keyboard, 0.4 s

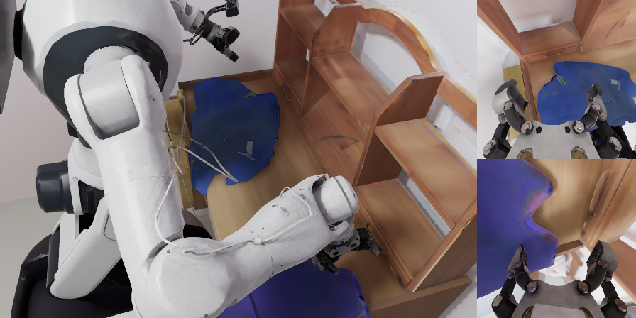R 247 758 434, 37 93 10, 89 -38 26, 120. L -3 623 1124, 81 59 1, 2 -1 -100, 120. Camera 833, 0 71 70, 100 0 0

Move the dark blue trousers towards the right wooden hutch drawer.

R> d13 f1 w4 x1
